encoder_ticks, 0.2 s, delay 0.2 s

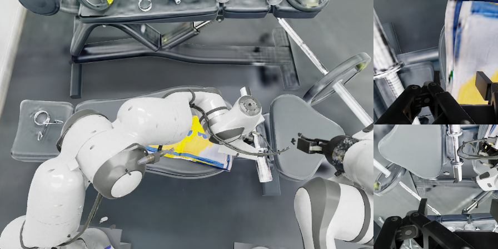R joints -3 -64 -6 -160 -3 125 -9, 347 -353 401, 49 0 -87, -4 100 -2, 88. L joints -24 40 -26 -103 23 137 -57, 440 -172 38, -1 0 -100, 10 99 0, 55. Camera 72 -17 1126, 37 2 -93, 10 -99 1
2015,1323,1976,225,2015,3474,1942,88,1777,2501,1757,873,2314,3611,1403,55

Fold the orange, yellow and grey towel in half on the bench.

2015,1323,1976,225,2015,3474,1942,89,1769,2504,1761,876,2318,3616,1394,55
